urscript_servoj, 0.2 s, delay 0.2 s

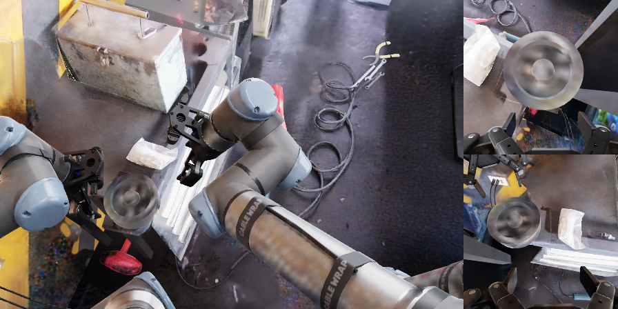R joints -47 -89 -123 -36 108 -34, 408 65 1070, 5 47 -88, 99 -15 -2, 88. L joints -53 -69 -135 -72 79 117, 333 270 1017, 4 -21 -98, -98 -17 0, 88. Camera 34 -36 1805, 48 -1 -88, 1 -100 2
servoj([-0.8148, -1.5489, -2.1528, -0.6214, 1.8820, -0.5980]) # right
rq_move(0) # right
servoj([-0.9278, -1.1967, -2.3601, -1.2490, 1.3840, 2.0441]) # left
rq_move(0) # left

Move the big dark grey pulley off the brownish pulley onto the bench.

servoj([-0.7089, -1.6985, -2.1981, -0.4434, 1.9953, -0.8150]) # right
